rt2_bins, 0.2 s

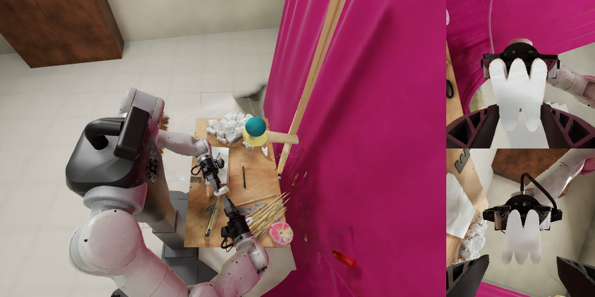R 286 37 186, -36 93 0, -32 -12 94, 63. L 235 83 175, 35 -94 0, -32 -12 94, 35. Camera 256 -292 1060, 1 57 -82, 100 -2 0

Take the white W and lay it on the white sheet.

0 127 130 128 128 128 128 57 128 128 128 128 128 128 183
